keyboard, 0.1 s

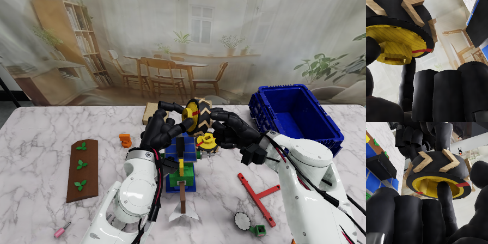R 64 406 393, -81 -58 10, 39 -66 -65, 37, tips -21 -132 200, -9 -174 194, -30 -137 94, -13 -136 82, 2 -128 80. L 8 423 408, 93 -16 34, -30 23 93, 39, tips -41 140 189, -26 179 184, -29 139 86, -18 136 76, 1 130 70. Camera 715, 0 73 68, 100 0 0

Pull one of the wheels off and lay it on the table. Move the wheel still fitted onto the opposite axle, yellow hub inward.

R> a2 r1 x3 L> x14
